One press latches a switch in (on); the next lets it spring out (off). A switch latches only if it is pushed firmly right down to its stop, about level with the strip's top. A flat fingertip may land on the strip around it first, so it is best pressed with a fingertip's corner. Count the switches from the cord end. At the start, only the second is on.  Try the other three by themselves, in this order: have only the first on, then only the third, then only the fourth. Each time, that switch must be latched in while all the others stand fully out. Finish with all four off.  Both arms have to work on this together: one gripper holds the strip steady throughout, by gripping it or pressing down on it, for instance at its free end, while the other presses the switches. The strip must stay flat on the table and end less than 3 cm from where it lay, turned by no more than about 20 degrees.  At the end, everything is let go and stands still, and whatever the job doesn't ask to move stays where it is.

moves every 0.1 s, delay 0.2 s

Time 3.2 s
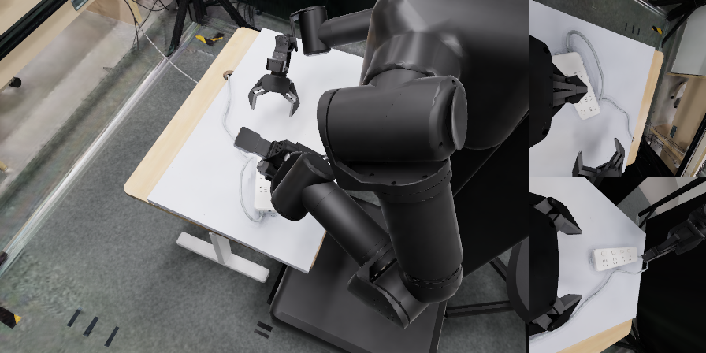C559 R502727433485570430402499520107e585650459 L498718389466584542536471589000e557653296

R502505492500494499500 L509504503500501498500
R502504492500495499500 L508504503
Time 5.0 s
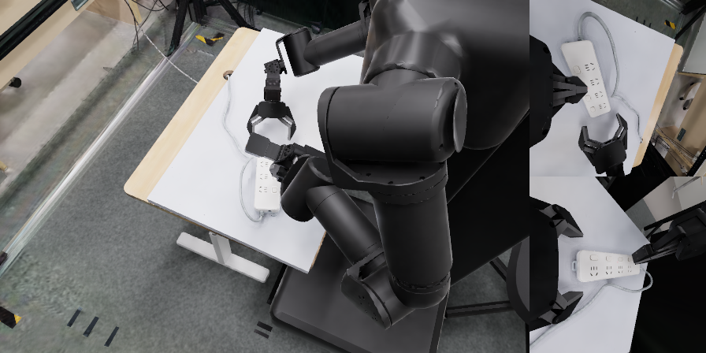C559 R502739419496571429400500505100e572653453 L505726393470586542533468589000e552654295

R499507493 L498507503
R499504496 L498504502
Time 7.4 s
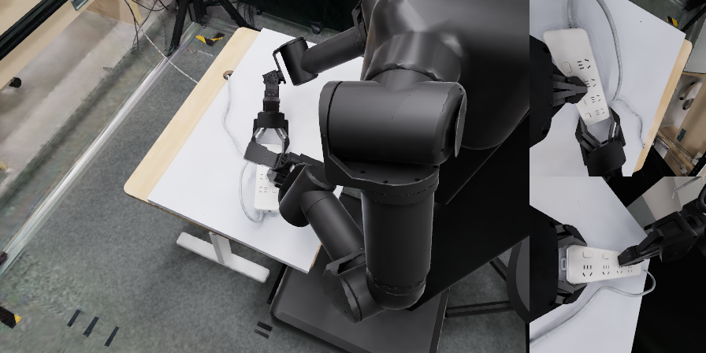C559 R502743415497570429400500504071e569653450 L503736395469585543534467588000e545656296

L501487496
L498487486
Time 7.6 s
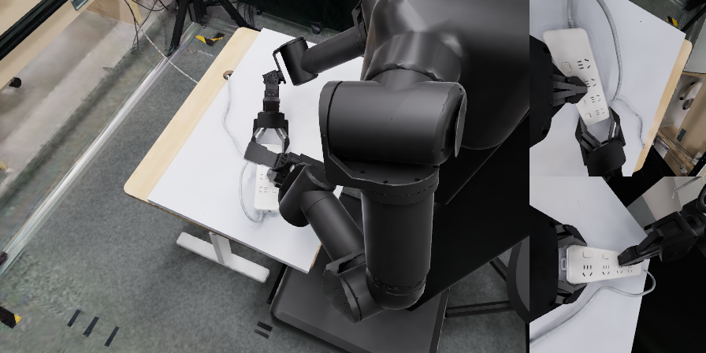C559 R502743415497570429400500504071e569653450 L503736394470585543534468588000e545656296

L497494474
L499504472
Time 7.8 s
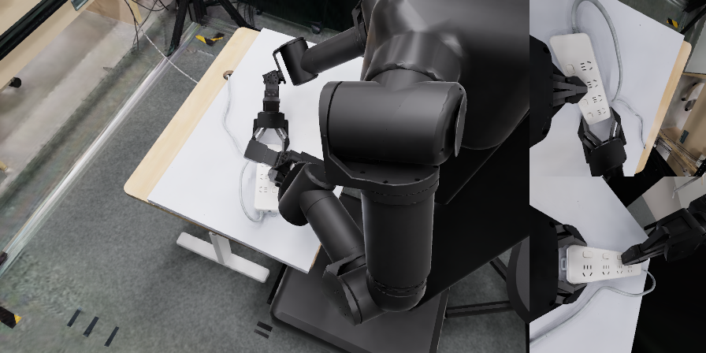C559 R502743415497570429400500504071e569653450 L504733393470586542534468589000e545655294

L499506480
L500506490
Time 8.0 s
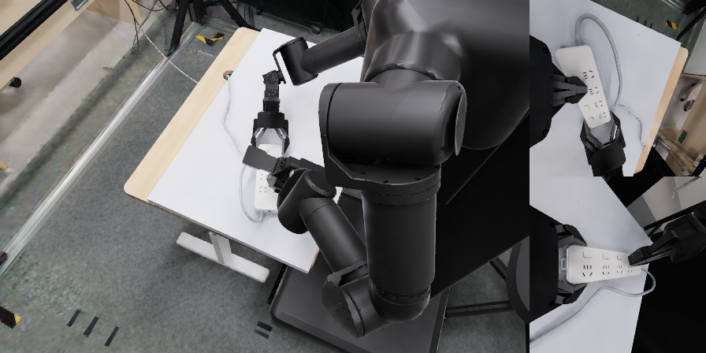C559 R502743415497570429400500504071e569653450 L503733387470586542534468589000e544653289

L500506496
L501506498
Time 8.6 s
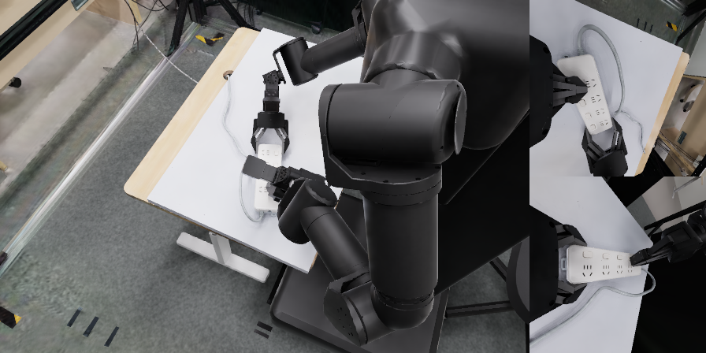C559 R502743415497570429400500504071e569653450 L502735384469585543534467588000e545652287

L504509493
L504508493
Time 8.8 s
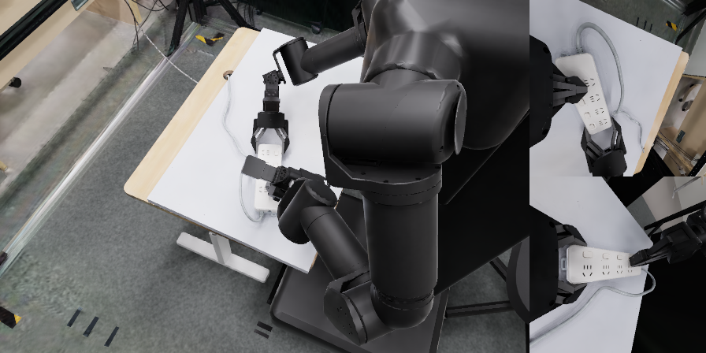C559 R502743415497570429400500504071e569653450 L502735385469585544534467588000e545652287

L504508494
L504493494
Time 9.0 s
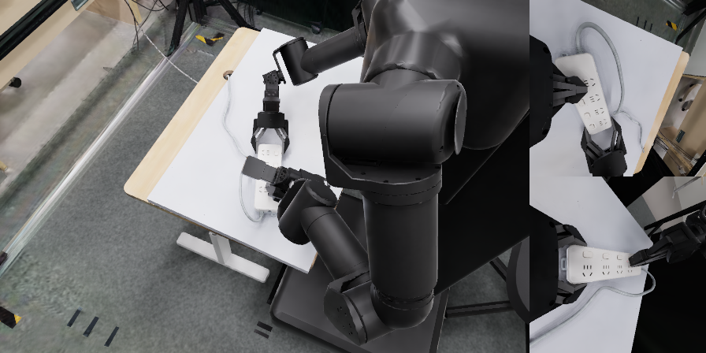C559 R502743415497570429400500504071e569653450 L502735384469584544534467588000e545652287

L504480493
L501482498
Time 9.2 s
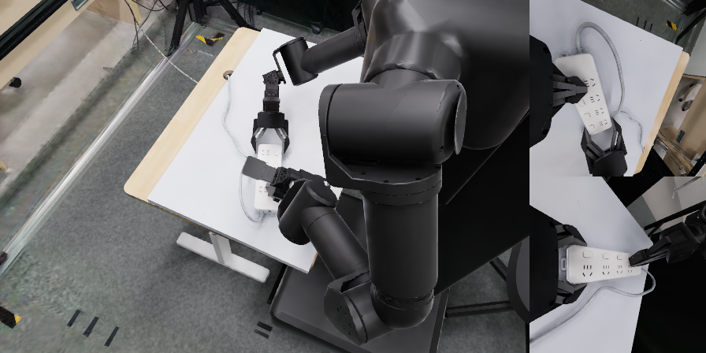C559 R502743415497570429400500504071e569653450 L503735384470585543534468588000e545652287

L499493500
hold
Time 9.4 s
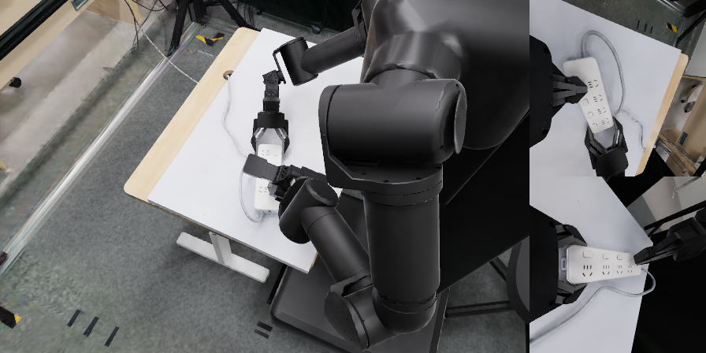C559 R502743415497570429400500504071e569653450 L503731383470586542534468589000e545651285

hold
hold
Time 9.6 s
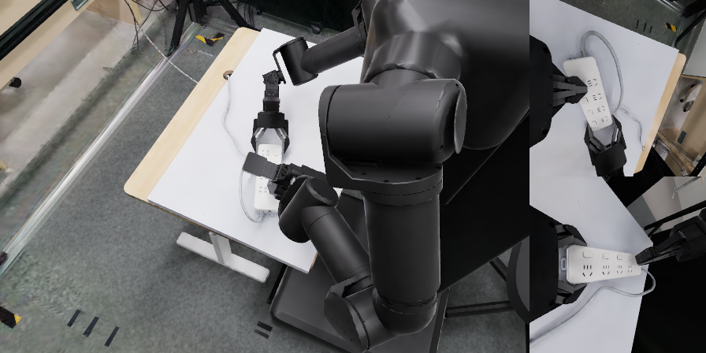C559 R502743415497570429400500504071e569653450 L503731383470586542534468589000e545651285

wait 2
L499507502
L498515505
L498514504
L500508502
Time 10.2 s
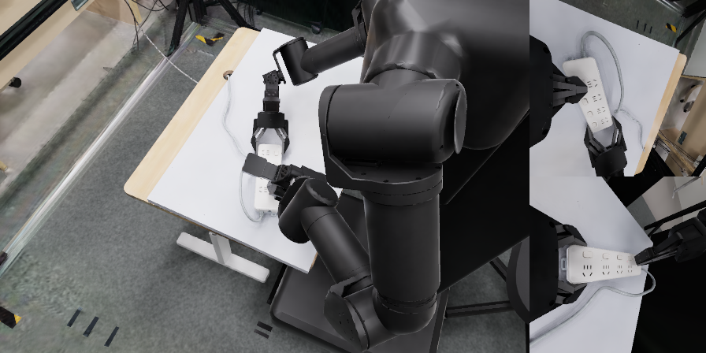C559 R502743415497570429400500504071e569653450 L503733383470586542534469589000e545651286

L500506500
L501506499
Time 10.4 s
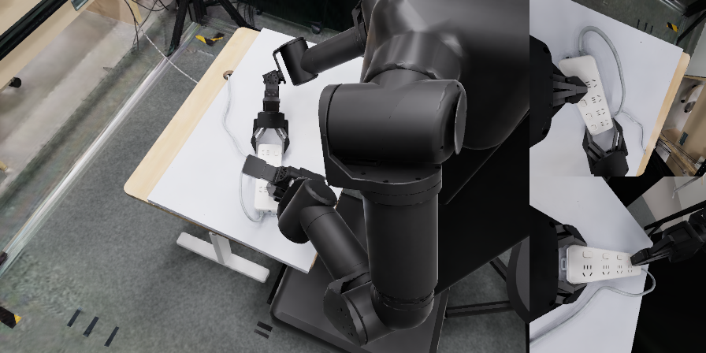C559 R502743415497570429400500504071e569653450 L503735383470586542534469589000e544652287

L501505498
L503506497
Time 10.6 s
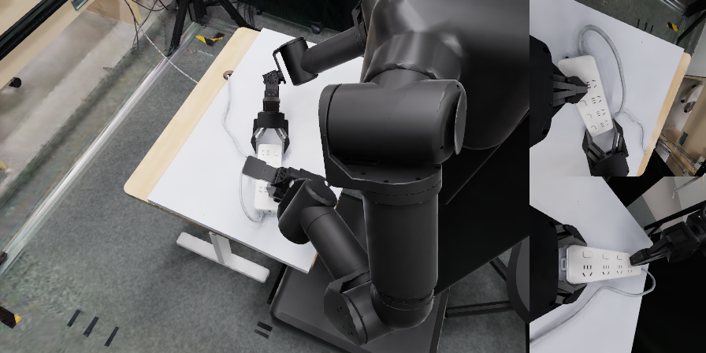C559 R502743415497570429400500504071e569653450 L502736384470585542534468588000e544652287

L503506497
L503506496
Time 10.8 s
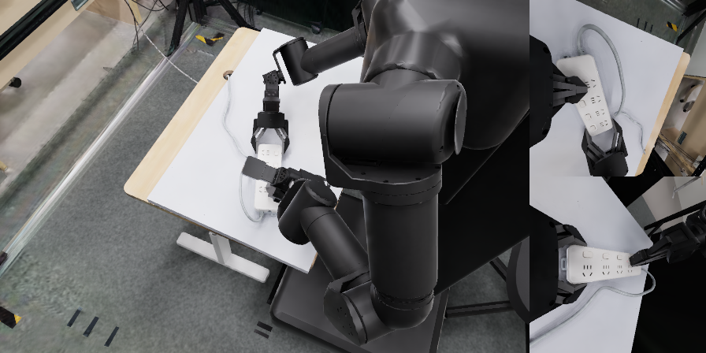C559 R502743415497570429400500504071e569653450 L502736384469585543534468588000e545652287

L502496500
L501487504
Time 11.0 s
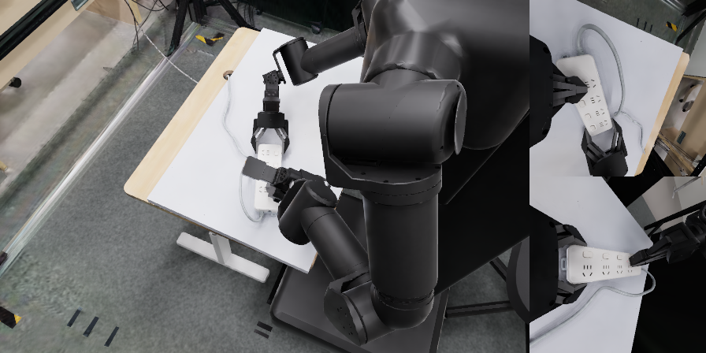C559 R502743415497570429400500504071e569653450 L502736384469585543534468588000e545652287

L500486520
L500491533
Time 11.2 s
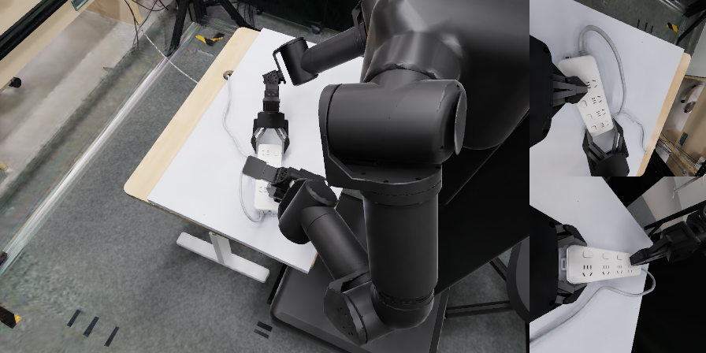C559 R502743415497570429400500504071e569653450 L503735384470586542534469589000e545652287

L502496528
L502500527
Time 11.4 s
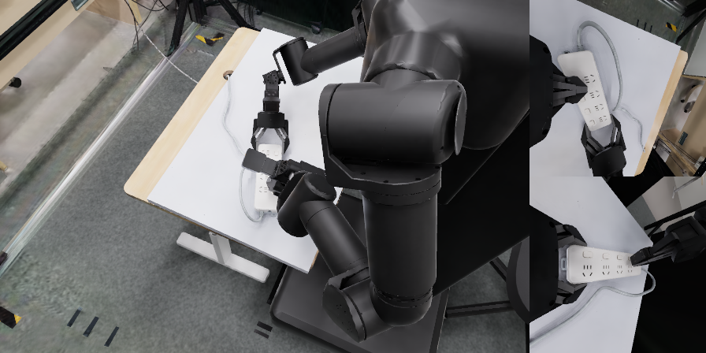C559 R502743415497570429400500504071e569653450 L503732388470586541534469589000e545653290

L502504531
L502502529
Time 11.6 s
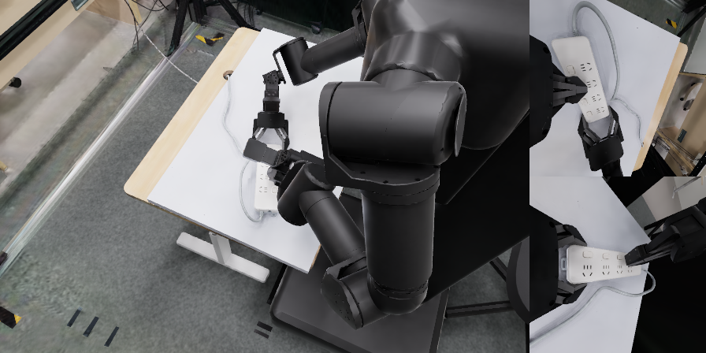C559 R502743415497570429400500504071e569653450 L503731394470586542534469589000e545655295

L501505519
L500508514
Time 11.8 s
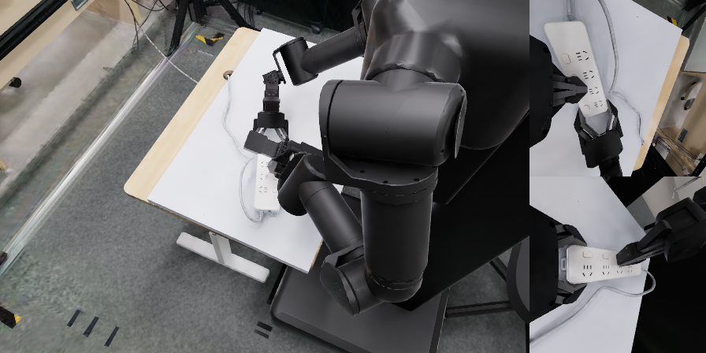C559 R502743415497570429400500504071e569653450 L504732400470586542534468589000e545657300

L501507510e490503507
L500505504e488502501
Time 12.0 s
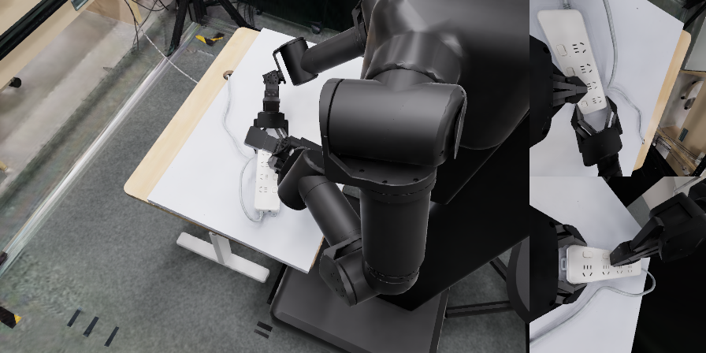C559 R502743415497570429400500504071e569653450 L504733403470586542534469589000e544658303

L500506499
L500506499
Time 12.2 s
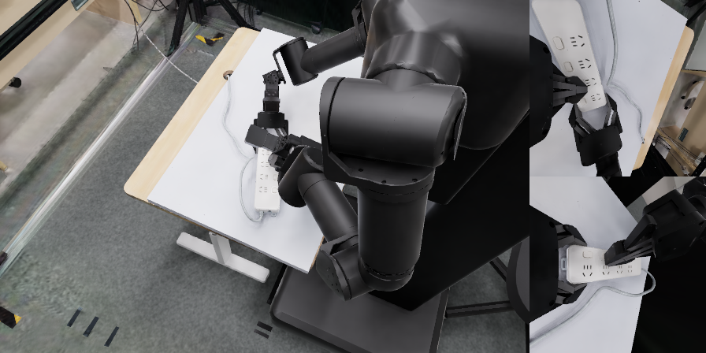C559 R502743415497570429400500504071e569653450 L504734405470586542534468589000e542658304

L501506499
L502508497
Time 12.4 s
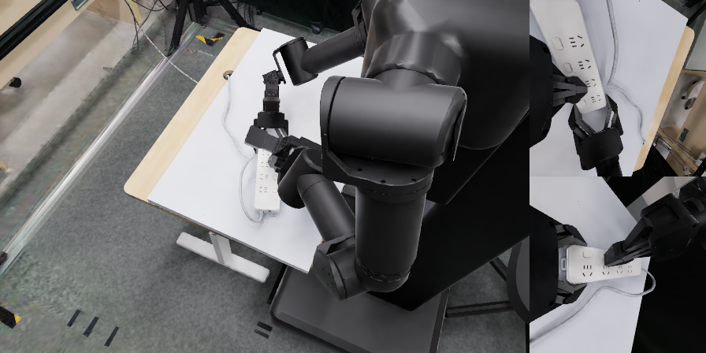C559 R502743415497570429400500504071e569653450 L504735405470586542534468589000e541659304

L503509495e491500497
L503510494e489500497
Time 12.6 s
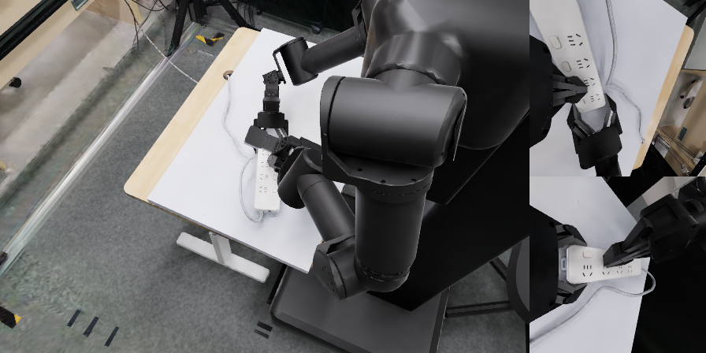C559 R502743415497570429400500504071e569653450 L503735405469585543534467588000e541659304

L503510493497501500500
L503509493497501499500
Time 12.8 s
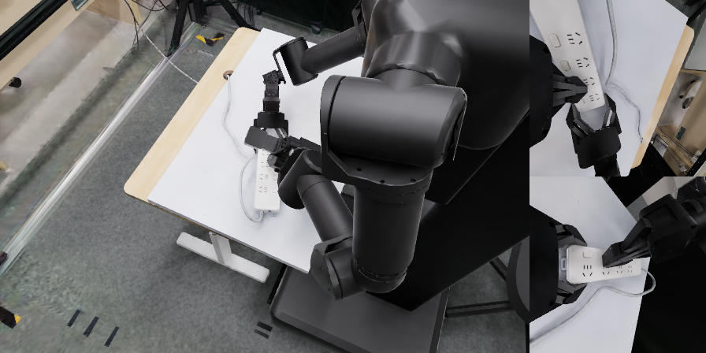C559 R502743415497570429400500504071e569653450 L503735406469584544533466588000e539659304

L503494493497500499500
L503480493
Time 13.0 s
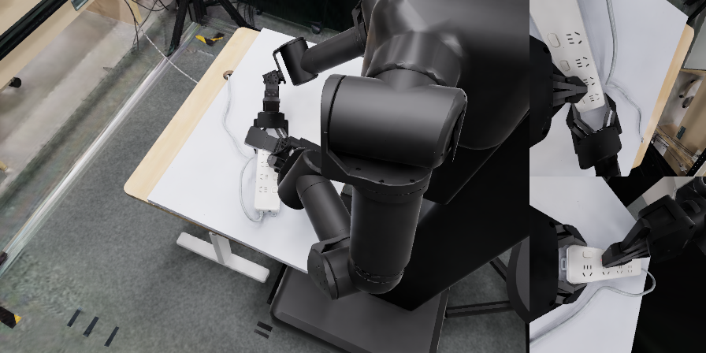C559 R502743415497570429400500504071e569653450 L503735406469585544534467588000e539659303

L501482500
L500493502
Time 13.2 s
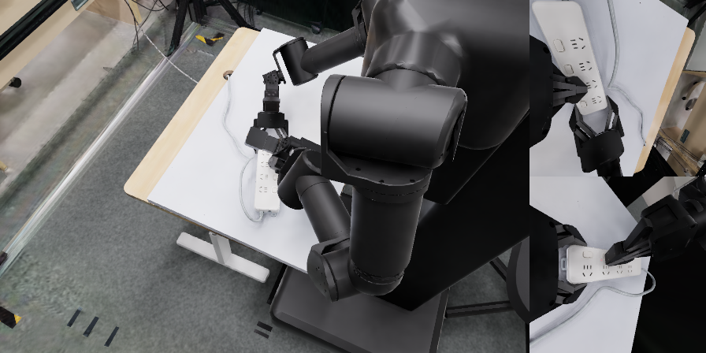C559 R502743415497570429400500504071e569653450 L504732403470586541533469589000e539658302

hold
hold
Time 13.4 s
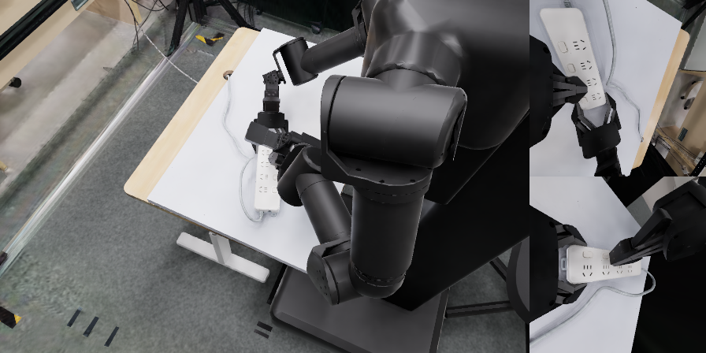C559 R502743415497570429400500504071e569653450 L504731404470586541533469589000e539658301

hold
hold
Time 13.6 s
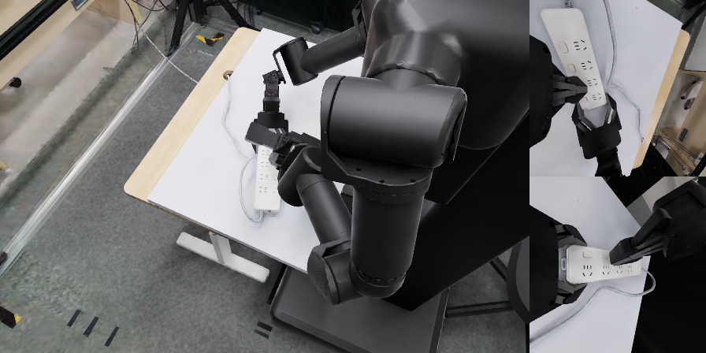C559 R502743415497570429400500504071e569653450 L504731404470586541533469589000e539658301

L499507501
L498513502
L499512502
L500507501
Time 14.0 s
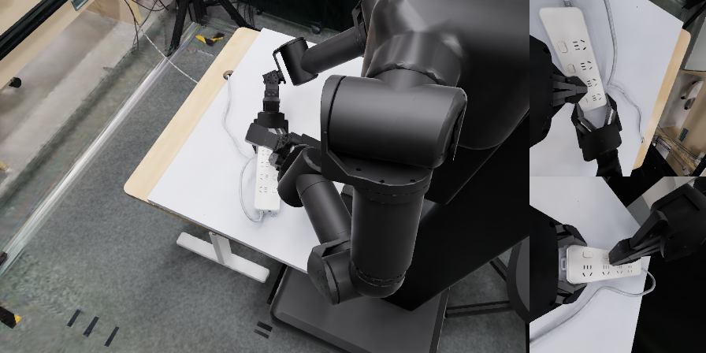C559 R502743415497570429400500504071e569653450 L504733404470586541533469589000e539658302

L500505501
L500505500e493500499
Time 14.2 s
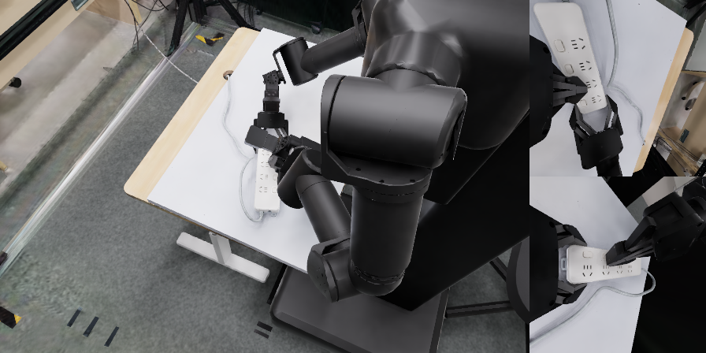C559 R502743415497570429400500504071e569653450 L504734404470586541533469589000e539658303

L501506499e492500498
L502508496
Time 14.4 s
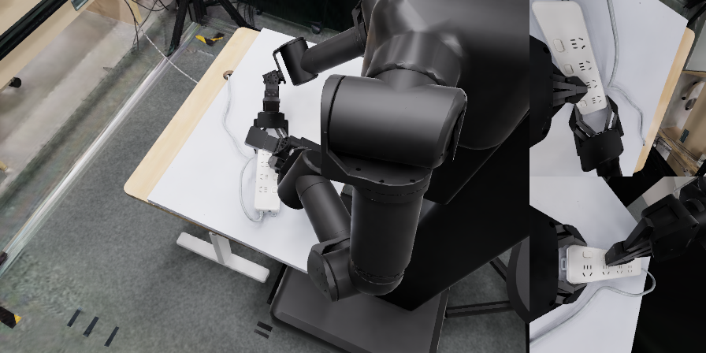C559 R502743415497570429400500504071e569653450 L504735404470586542533468589000e538658303

L502510495
L502511493
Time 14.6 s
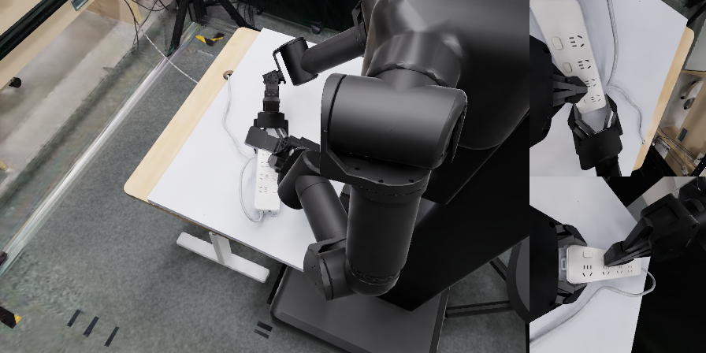C559 R502743415497570429400500504071e569653450 L504735405469585543533467589000e537659303

L503510493
L503508494
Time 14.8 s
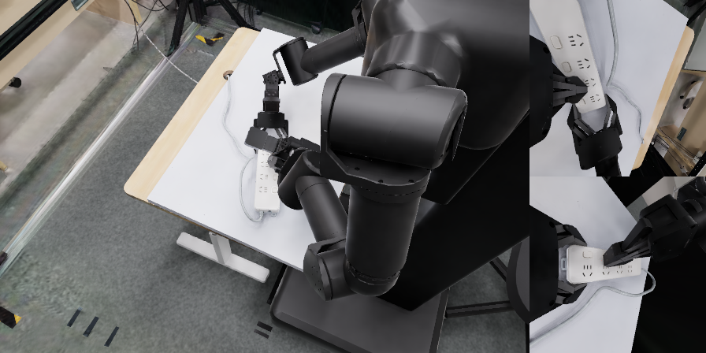C559 R502743415497570429400500504071e569653450 L504736405469585543533467588000e537659303

L503494494
L503479494
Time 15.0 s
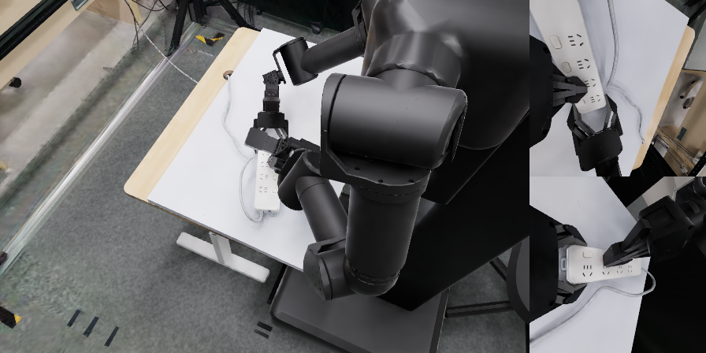C559 R502743415497570429400500504071e569653450 L504736405469585543533467588000e537658302

L500481500
L499492502
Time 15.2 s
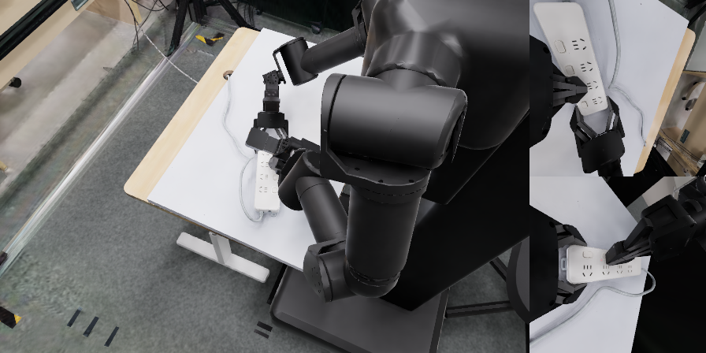C559 R502743415497570429400500504071e569653450 L505733403470586541533470589000e537658301

hold
hold
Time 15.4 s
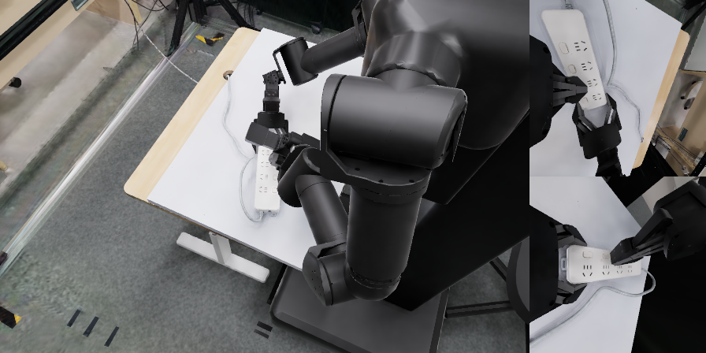C559 R502743415497570429400500504071e569653450 L504731403470586541533469589000e537658300

hold
hold
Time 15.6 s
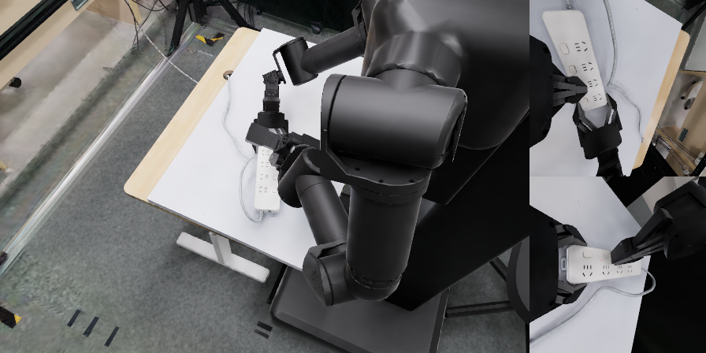C559 R502743415497570429400500504071e569653450 L505731403470586541533469589000e537658300

L499508502
L498515504
L498513503
L499508502
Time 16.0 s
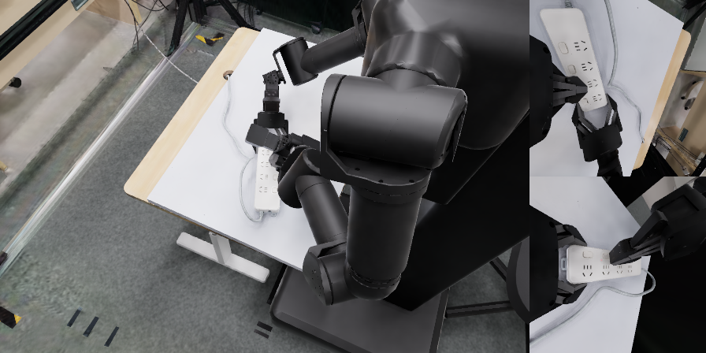C559 R502743415497570429400500504071e569653450 L504733404470586541533469589000e537658301

L500507500
L501507498
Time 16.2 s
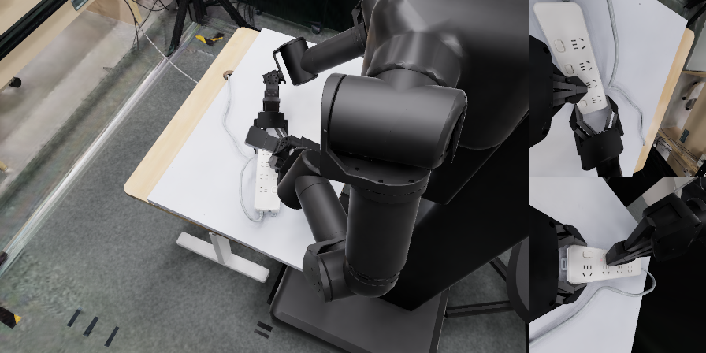C559 R502743415497570429400500504071e569653450 L504735404470586541533469589000e537658302

L502507498
L503508496e494500498
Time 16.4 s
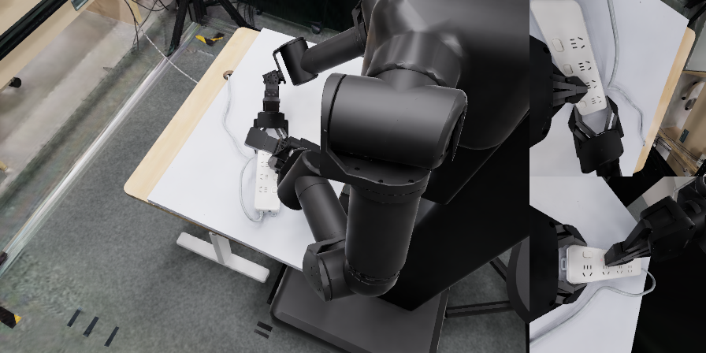C559 R502743415497570429400500504071e569653450 L504736404470586542533468589000e537658302

L503508496e494500498
L503508495
